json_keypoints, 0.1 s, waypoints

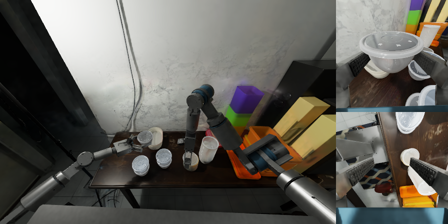R 382 -77 251, 1 0 -100, 99 -17 1, 89. L 565 174 187, 61 -75 -26, -77 -64 1, 85. Base. Camera 49 -2 813, 80 5 -60, 4 -100 -2
{"right": {"points": [381.3, -76.3, 370.7, 328.5, -67.5, 250.4, 435.5, -86.0, 251.1]}, "left": {"points": [491.0, 263.3, 217.7, 524.2, 140.3, 187.2, 605.3, 207.4, 186.4]}, "base": [0.0, 0.0, 0.000]}

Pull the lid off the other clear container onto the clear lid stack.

{"right": {"points": [382.6, -77.4, 370.8, 327.6, -66.9, 251.0, 437.1, -86.5, 250.7]}, "left": {"points": [446.5, 205.9, 229.3, 480.2, 85.4, 197.9, 555.0, 143.4, 198.5]}}
